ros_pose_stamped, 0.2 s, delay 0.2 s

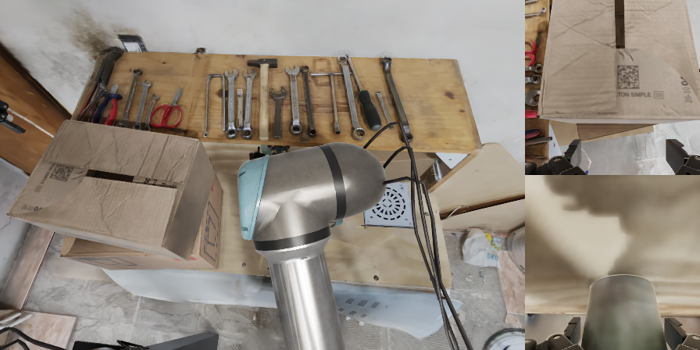R 679 -17 43, 86 7 -50, -8 100 0, 87. L 414 473 424, -3 -30 -95, -99 11 0, 87. Camera 171 -66 886, 43 8 -90, 8 -100 -5
right_pose: {position: {x: 0.6786, y: -0.0172, z: 0.0430}, orientation: {x: -0.033, y: 0.866, z: 0.021, w: 0.498}}
right_gripper: {position: 0.0875}
left_pose: {position: {x: 0.4141, y: 0.4732, z: 0.4235}, orientation: {x: 0.657, y: -0.738, z: 0.104, w: 0.115}}
left_gripper: {position: 0.0874}

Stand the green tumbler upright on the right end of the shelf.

right_pose: {position: {x: 0.6804, y: -0.0164, z: 0.0496}, orientation: {x: -0.034, y: 0.866, z: 0.022, w: 0.498}}
right_gripper: {position: 0.0496}
left_pose: {position: {x: 0.4140, y: 0.4732, z: 0.4234}, orientation: {x: 0.657, y: -0.738, z: 0.104, w: 0.115}}
